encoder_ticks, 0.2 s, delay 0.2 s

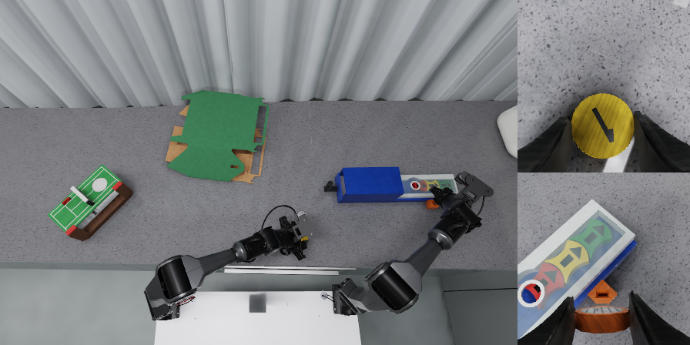R joints -49 87 -78 7 48 -6, 272 -610 140, 43 -42 -80, -71 -70 -1, 36. L joints -67 109 -81 -2 32 2, 192 -155 19, 22 -52 -83, -92 -38 0, 43. Camera -1 -4 1056, 38 -1 -92, -3 -100 0
1486,3041,1165,2126,2593,1979,36,1284,3284,1125,2028,2408,2066,43

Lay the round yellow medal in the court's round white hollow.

1559,3024,1156,2081,2600,1985,28,1310,3254,1089,2036,2476,2055,36
